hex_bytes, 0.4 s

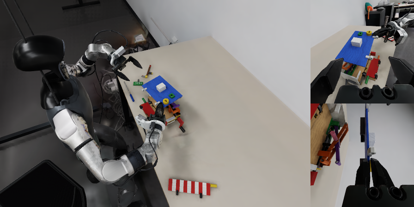R 30 613 501, 19 -3 98, -16 -99 0, 4. L -94 560 642, 78 30 -55, -61 14 -78, 82. Camera 792, 0 77 64, 100 0 0

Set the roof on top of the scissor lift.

7CC63684385275E974FFF5A886180189874660A006
